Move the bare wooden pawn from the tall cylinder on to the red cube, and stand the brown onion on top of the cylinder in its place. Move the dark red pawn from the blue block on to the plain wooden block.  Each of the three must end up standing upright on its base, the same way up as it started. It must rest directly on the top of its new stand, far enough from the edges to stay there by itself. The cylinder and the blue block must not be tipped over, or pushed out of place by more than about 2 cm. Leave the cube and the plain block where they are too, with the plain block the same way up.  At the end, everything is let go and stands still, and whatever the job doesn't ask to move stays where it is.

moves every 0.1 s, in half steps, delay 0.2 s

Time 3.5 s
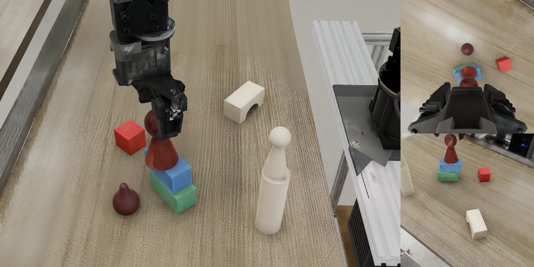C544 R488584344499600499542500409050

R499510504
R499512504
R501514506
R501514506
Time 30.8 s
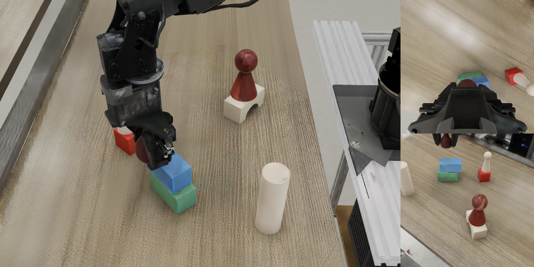C544 R487590339501600499548499412032

R572468484
R554474486
R552476488
R562474487
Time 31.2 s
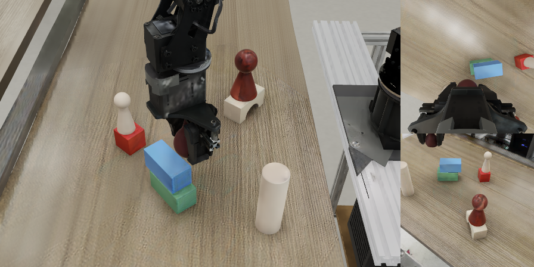C544 R498586337500600498548499412032

R573468485
R553476490
R547490491
R553500490
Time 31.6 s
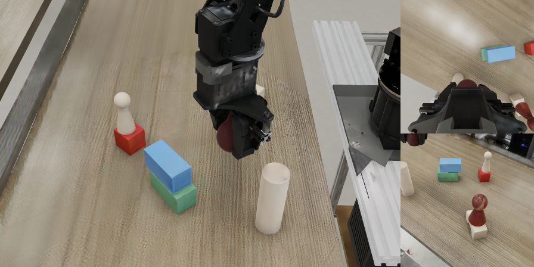C544 R509581334499600498548499412032

R554502489
R537500492
R517510497
R507520500
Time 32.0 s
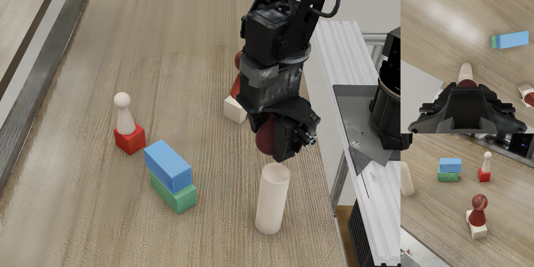C544 R518581333500600499548499412032

R504524501503498499490
R504520501
R504518501
R504518501
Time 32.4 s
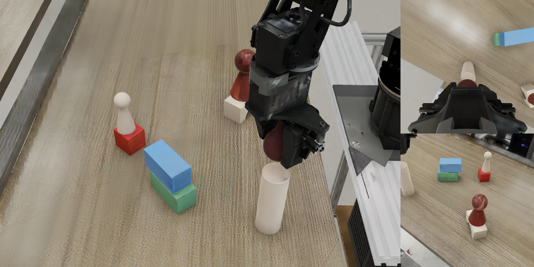C544 R519583332500600498549499413032

R504518501
R502518501503498499490
R503514502
R503508502
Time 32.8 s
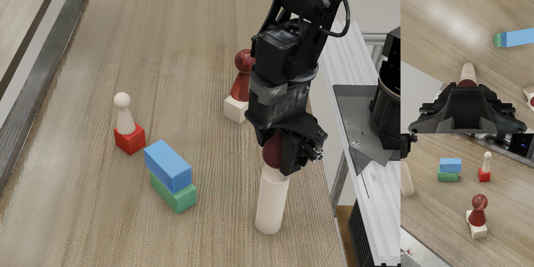C544 R519586332500600498549499413032

R504504501
hold
hold
hold
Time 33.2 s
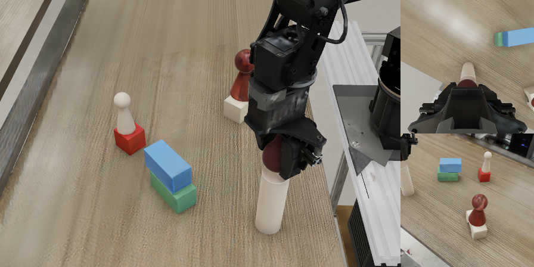C544 R519587332500600499549499413032

hold
hold
hold
hold
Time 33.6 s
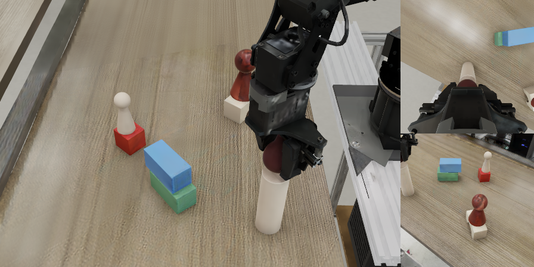C544 R519587333500600500549500413032

R502506501
R501512503
R501514503
R501514503
R502514501
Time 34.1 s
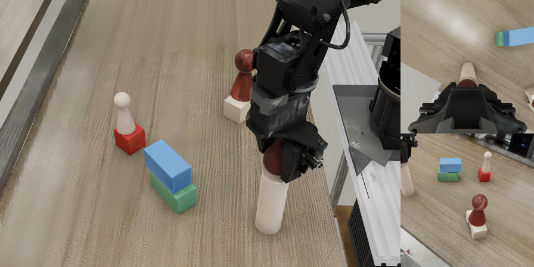C544 R520588332499600499549500413032

R499514502
R499510502
R501504503
hold
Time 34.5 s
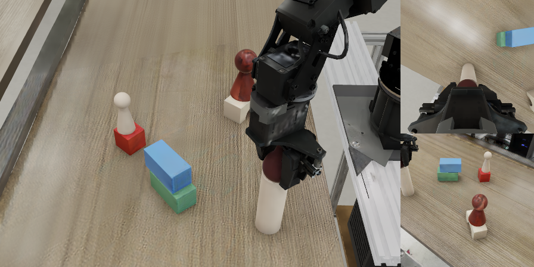C544 R520591332499600499549500413032

hold
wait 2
R500502500501500498519
R500502500501500498519
R499502502500500500514
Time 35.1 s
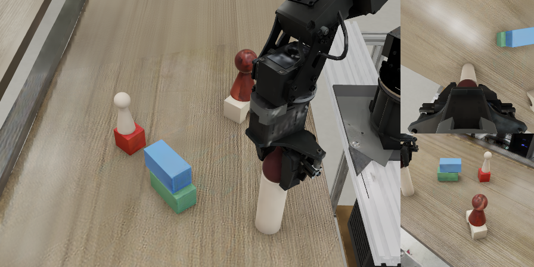C544 R520591332499600499549500413033

hold
hold
hold
hold
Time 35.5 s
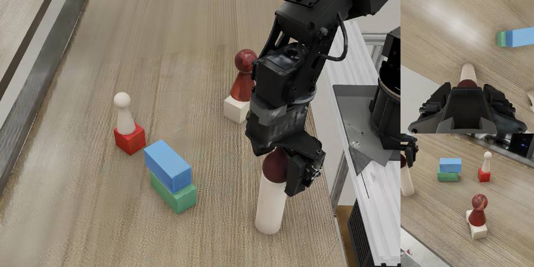C544 R520591332500600499549500413049

R498470499499500502500
R497440498497502505500
R500414500497500505500
R501396498495500507500
R508430503495500507500
R511468505494500505500
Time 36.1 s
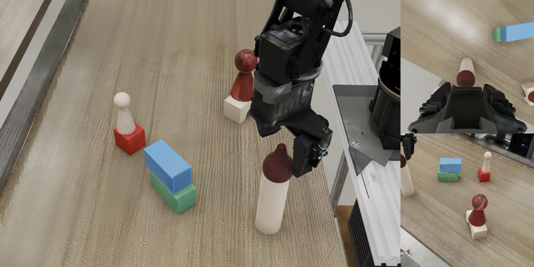C544 R521583334502600502549500413049

R513488509
R513490509
R516494509500500500500
R516492509
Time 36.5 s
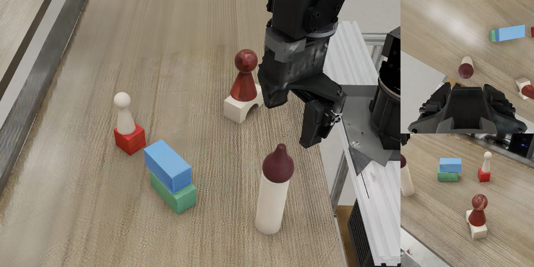C544 R522576334498600499549500413049

R514492507
R508494506
R506494502
R504494501
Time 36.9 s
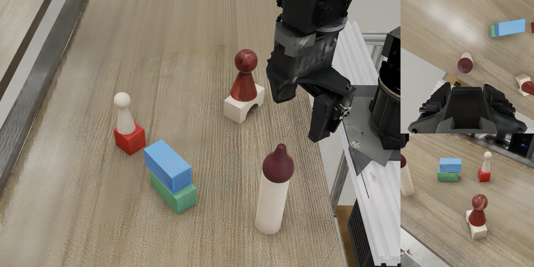C544 R524576336499600499549500413049

R504496501
R503494499
R503494499
R503496499
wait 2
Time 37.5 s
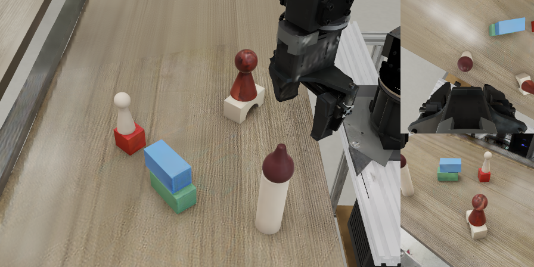C544 R524576336499600499549500413049

hold
hold
hold
hold
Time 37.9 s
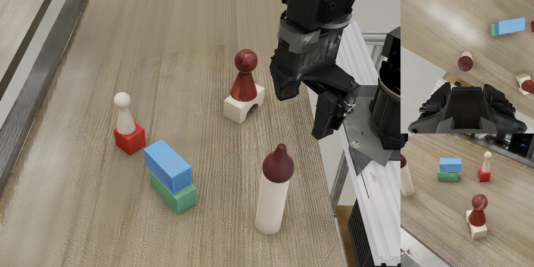C544 R524575336498600499549500413049

hold
hold
hold
hold
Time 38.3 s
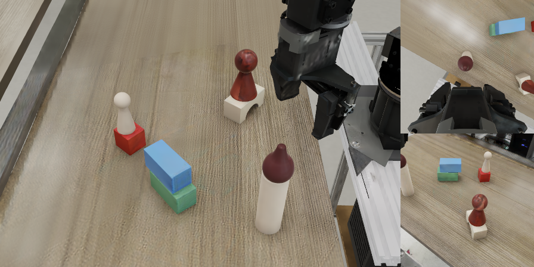C544 R524575336498600499549500413049

hold
hold
hold
hold
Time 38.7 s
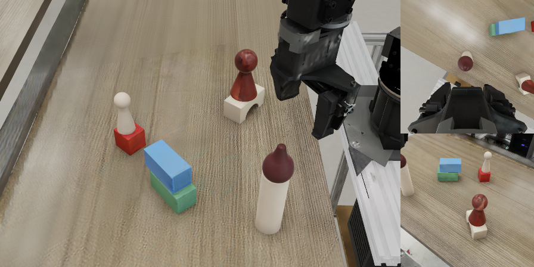C544 R524575336498600499549500413049

done
